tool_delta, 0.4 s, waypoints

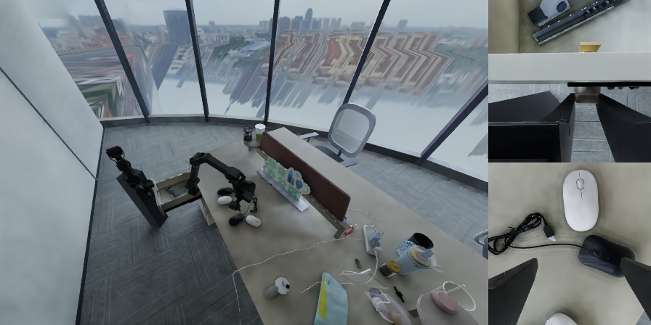R -6 883 605, 19 97 -12, -55 0 -84, 83. L -783 1133 889, 33 92 22, 51 3 -86, 18. Camera 991, 0 66 75, 100 0 0

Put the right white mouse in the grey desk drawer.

R536517510500501494501 L500500500500500501495
